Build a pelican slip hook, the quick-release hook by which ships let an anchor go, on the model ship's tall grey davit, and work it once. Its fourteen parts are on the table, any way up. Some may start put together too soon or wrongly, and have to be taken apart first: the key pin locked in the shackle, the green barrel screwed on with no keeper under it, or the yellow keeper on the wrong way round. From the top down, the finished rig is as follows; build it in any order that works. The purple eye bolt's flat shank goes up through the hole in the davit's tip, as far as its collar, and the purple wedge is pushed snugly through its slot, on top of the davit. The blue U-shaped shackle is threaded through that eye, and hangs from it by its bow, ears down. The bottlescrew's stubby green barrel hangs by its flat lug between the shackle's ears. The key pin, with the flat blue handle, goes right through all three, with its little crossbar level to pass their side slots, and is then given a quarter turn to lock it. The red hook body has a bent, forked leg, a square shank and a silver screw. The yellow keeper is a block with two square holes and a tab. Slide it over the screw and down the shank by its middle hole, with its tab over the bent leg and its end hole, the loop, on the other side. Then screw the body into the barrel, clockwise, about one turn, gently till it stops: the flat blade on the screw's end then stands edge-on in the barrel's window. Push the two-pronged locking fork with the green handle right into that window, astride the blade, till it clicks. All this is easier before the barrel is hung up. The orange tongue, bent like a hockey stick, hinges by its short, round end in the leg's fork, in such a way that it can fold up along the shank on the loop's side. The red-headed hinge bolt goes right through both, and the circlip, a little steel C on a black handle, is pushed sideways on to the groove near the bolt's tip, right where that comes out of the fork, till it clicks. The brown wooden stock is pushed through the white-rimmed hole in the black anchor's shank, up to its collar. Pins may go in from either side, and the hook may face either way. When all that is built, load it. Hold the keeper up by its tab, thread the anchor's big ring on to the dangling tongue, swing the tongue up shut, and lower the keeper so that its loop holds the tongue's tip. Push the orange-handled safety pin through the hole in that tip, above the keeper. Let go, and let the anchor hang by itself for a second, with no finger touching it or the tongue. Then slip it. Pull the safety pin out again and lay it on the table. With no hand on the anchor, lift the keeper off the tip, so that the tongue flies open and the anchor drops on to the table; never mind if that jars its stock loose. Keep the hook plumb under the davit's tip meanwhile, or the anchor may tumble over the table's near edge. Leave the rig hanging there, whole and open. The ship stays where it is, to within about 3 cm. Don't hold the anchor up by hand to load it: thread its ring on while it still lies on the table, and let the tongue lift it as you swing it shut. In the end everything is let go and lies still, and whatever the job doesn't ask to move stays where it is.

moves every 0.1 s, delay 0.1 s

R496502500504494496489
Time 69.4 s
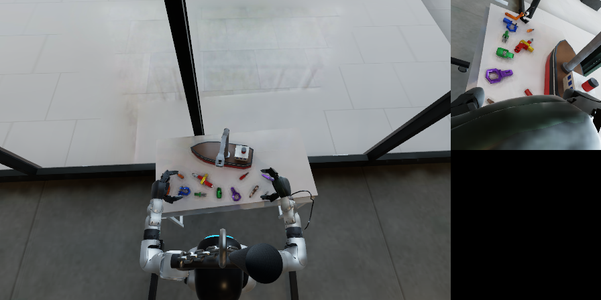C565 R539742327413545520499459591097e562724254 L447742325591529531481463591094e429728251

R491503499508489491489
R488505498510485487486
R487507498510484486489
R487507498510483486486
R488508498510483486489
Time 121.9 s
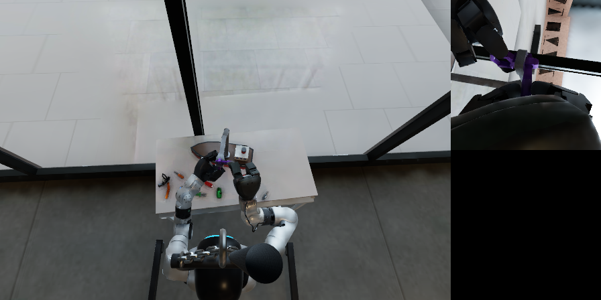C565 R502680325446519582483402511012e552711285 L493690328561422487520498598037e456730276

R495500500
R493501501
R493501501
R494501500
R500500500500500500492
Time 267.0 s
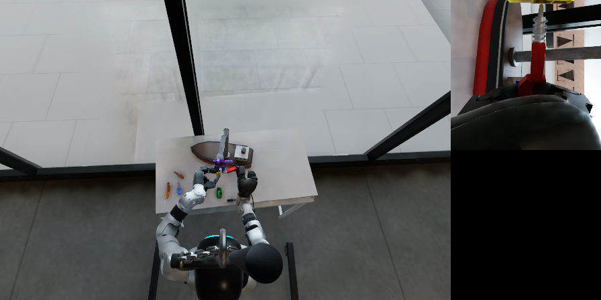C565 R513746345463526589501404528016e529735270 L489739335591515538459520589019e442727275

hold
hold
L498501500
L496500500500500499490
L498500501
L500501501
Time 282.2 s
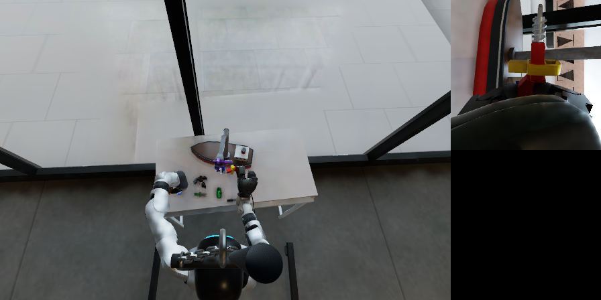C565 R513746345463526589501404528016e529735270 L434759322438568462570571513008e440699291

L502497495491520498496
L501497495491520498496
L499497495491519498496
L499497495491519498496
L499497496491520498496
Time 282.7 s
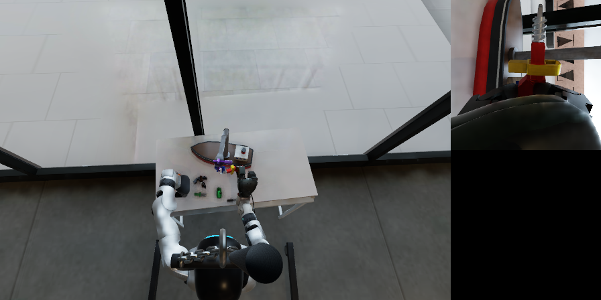C565 R513746345463526589501404528016e529735270 L436760319432568472573566481008e446700293

L497497495491520499496
L498497496491520500496
L500498496491521499496
L500499496491521499496
L500499495491521498496
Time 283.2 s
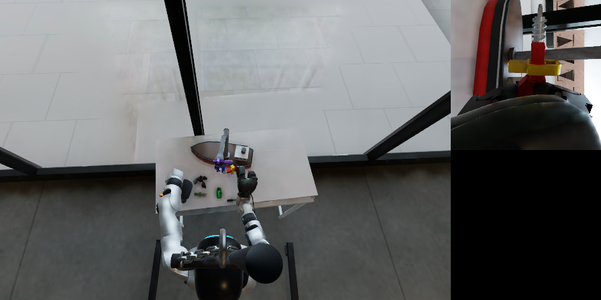C565 R513746345463526589501404528016e529735270 L437760316429568483566557451008e450700295

L501500495491521498496
L502501496492522498496
L501501496492522498496
L502502496491522498496
L502503496491521498496e499502499
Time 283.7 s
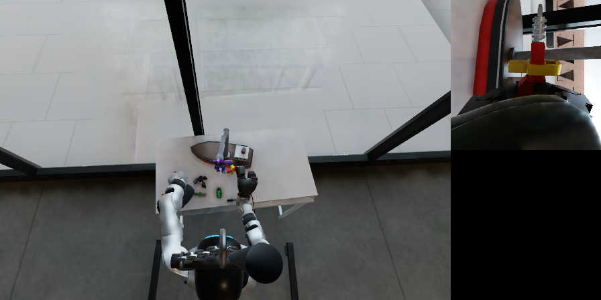C565 R513746345463526589501404528016e529735270 L438761313429571497548545424008e451699295

L502505496491521498496e500505499
L503508496491521497496
L503511498494516498496
L500512499497509500496
L498510501500503501496
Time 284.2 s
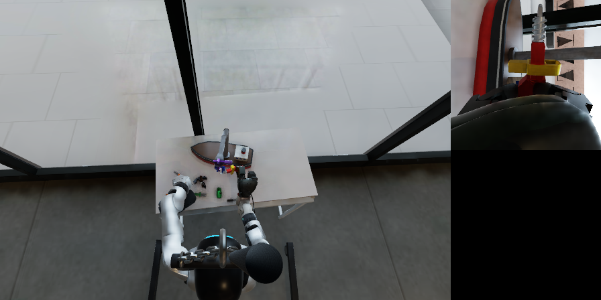C565 R513746345463526589501404528016e529735270 L440765311433574506529533410008e452702295

L498506502
L497505502
L498507502
L498508502
L497506503
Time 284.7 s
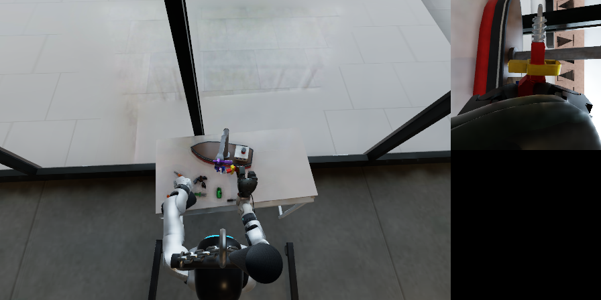C565 R513746345463526589501404528016e529735270 L440769311433574506528534410008e453705294

L497502503
L497500502
L498499501
L498499501
L498499501
L498499501
L498499501
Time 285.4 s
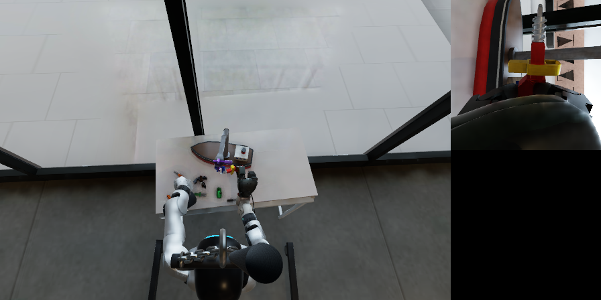C565 R513746345463526589501404528016e529735270 L439770311432573507528534410008e454708293

hold
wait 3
L500500500500501500514
L500500500500501500510
L500498500500500500518
L500496501500500500515
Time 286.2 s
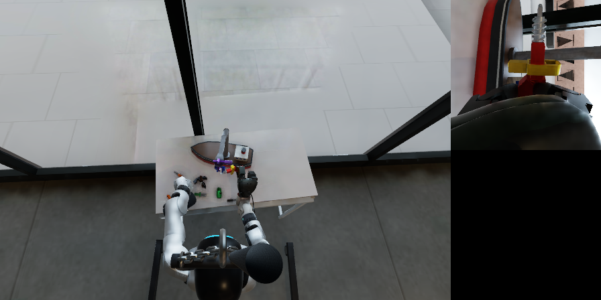C565 R513746345463526589501404528016e529735270 L439770311432573507527534410011e454707293

L500497500500500500512
L500499499500500500509
L500500499500500500507
L501500500500499499506
L501500500500499499505
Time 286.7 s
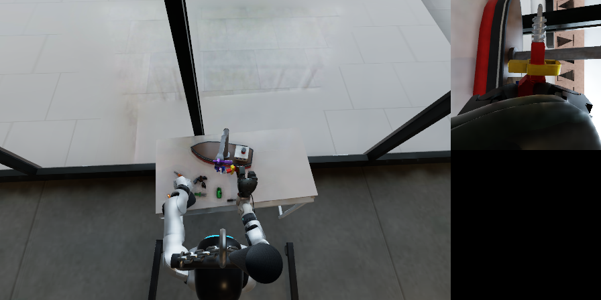C565 R513746345463526589501404528016e529735270 L439769312432573508526534410018e454706294

L501500500500499499505
L501500500500500500505
L501500500500500500505
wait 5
R503499501493500504490 L500500499
R507498502486500507490
R509496503481500510490
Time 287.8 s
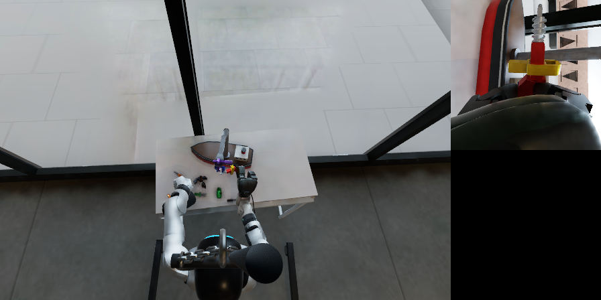C565 R513746345462530587502406534016e529736269 L439769312432573508526534410019e454706294

R512494504481500510490 L500501499
R511494504481500511490
R511495503481500511490
R511496502481499512490
R512496501481499512490
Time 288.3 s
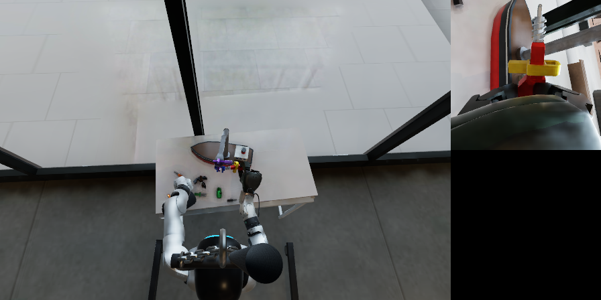C565 R516745346455548575516421560016e531737264 L439769312432573508527535410019e454706294

R511496501481499513490
R511497500481499513490 L500500499499500499500
R510496501482498513490 L500501499
R510495501482498513490 L500501499
R508495500482497514490 L500501499
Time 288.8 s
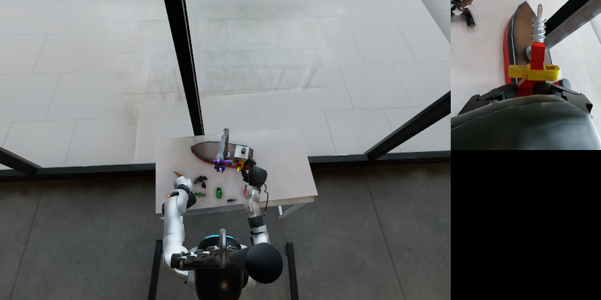C565 R520744346442558558526446580016e534737266 L439769311433573507527534410019e453706294

R508496499483497514490
R508496499483497515490
R507497498483497515490
R506496498483497516490
R505496497484497516490 L501500499
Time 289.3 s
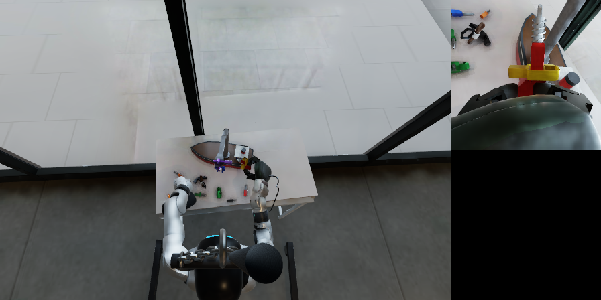C565 R522743346428557539530475592016e536734271 L439769311433574507527534410019e453706294

R505497497484497516490
R505498497484497516490
R505498497484497517490
R504497496485497518490
R502497495485496518490 L505487498
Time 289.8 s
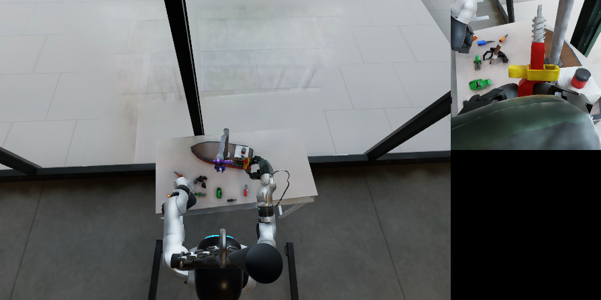C565 R523742344414545522527504596016e539730276 L439769311433574507527533410019e453705294

R502496495486496518490 L510474494
R501496495487496519490 L510474491500495498500
R500496495487496519490 L509483489501490495500
R500495495487497520490 L504492494504484494500
R500494494487497519490 L502495499506482493500
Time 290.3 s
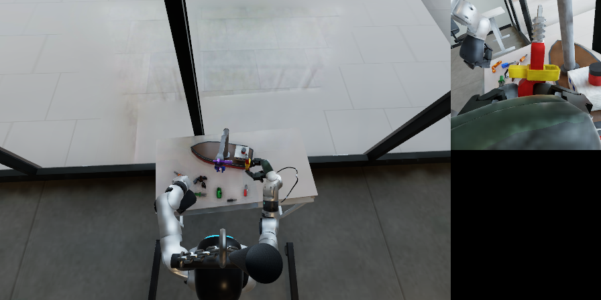C565 R523741342403521508515533593016e541727279 L440760309434575503538537415019e448695295

R499494494488497520490 L501498502506481493500
R498494493489497521490 L501499502507481493500
R497494493490497521490 L500500503507480493500
R497493493490497521490 L500500502507480492500
R496492494491497522490 L500501503507480492500
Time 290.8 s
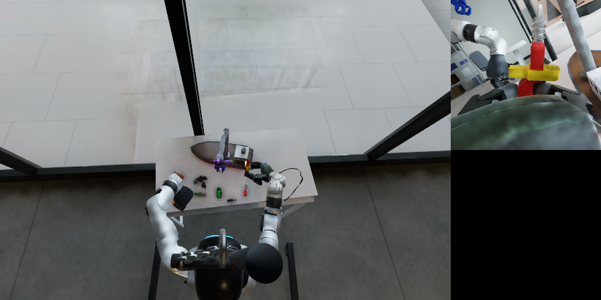C565 R521741338400494502499551586016e542725281 L439759310441581493564540434019e441693292

R496492493491497522490 L499501503507480493500
R496492493492497522490 L500501504508480493500
R495492492492497523490 L501501505508480492500
R494492492493497523490 L501501505508481492500
R492492492493497524490 L502501505508481492500
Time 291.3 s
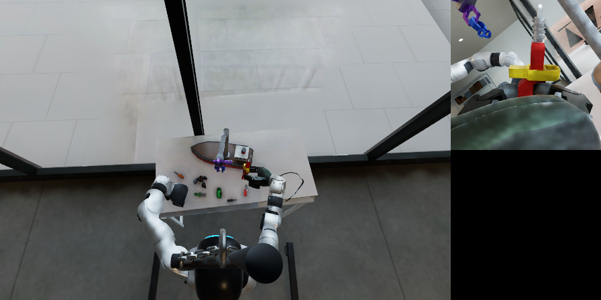C565 R519739335407464502478559578016e541724282 L437759311452586485583540461019e434693288

R492492492494498524490 L500501505508480492500
R493492492494498524490 L502501505508481491500
R493491491495498524490 L502501506508481492500
R493493490495499524490 L502501506508481492500
R493493490496499525490 L502501506509480491500
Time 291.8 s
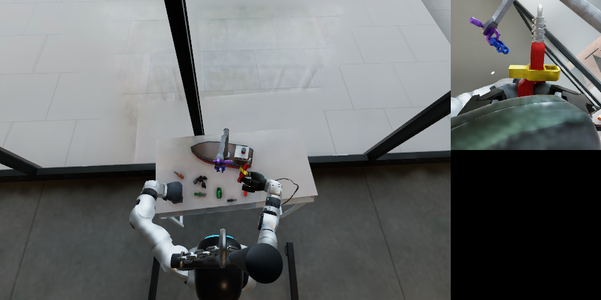C565 R514738331423436504457556571016e539726281 L434759313464592483593535492019e429693284

R493492490496499525490 L501501506509480491500
R493492490497500525490 L501501507509480492500
R493493490497500524490 L502501507509480492500
R494493490498500524490 L501500507509480492500
R493493490498500525490 L500500508509480492500
